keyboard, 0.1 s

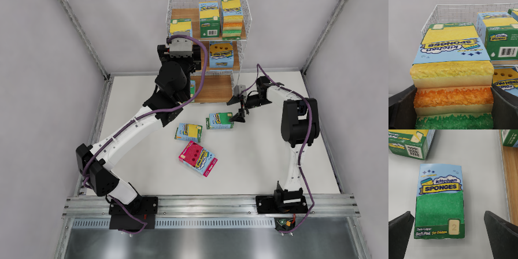R 136 845 571, -93 36 -1, -3 -6 100, 86. L -59 470 564, -1 -19 98, 100 2 1, 70. Camera 939, -3 87 49, 100 4 0

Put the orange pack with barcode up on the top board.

L> x40
